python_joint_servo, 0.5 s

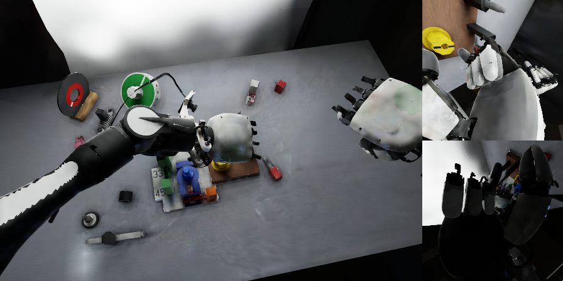R joints -54 -23 46 -13 40 -66, 412 -287 190, 11 29 -95, -79 -55 -26, 35, tips 43 104 69, 46 44 74, 27 74 4, 40 74 -9, 51 73 -27. L joints 20 -91 91 112 -41 -7, 446 -39 75, -35 2 -94, -1 -100 -2, 34, tips 35 -103 70, 35 -43 71, 12 -75 5, 24 -77 -10, 38 -77 -26. Camera 224 18 640, 42 -7 -90, -16 -99 0
right.servo_j([-0.940, -0.397, 0.795, -0.233, 0.699, -1.145])
right.gripper.move(0.035)
right.move_thumb(0.043, 0.104, 0.069)
right.move_index(0.046, 0.044, 0.074)
right.move_middle(0.027, 0.074, 0.004)
right.move_ring(0.040, 0.074, -0.009)
right.move_little(0.051, 0.073, -0.027)
left.servo_j([0.356, -1.589, 1.584, 1.952, -0.709, -0.118])
left.gripper.move(0.034)
left.move_thumb(0.035, -0.103, 0.070)
left.move_index(0.035, -0.043, 0.071)
left.move_middle(0.012, -0.075, 0.005)
left.move_ring(0.024, -0.077, -0.010)
left.move_little(0.038, -0.077, -0.026)

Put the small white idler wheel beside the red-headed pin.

right.gripper.move(0.040)
right.move_thumb(0.043, 0.103, 0.069)
left.servo_j([0.306, -1.283, 1.294, 1.993, -0.673, -0.161])
left.gripper.move(0.033)
left.move_thumb(0.035, -0.102, 0.070)
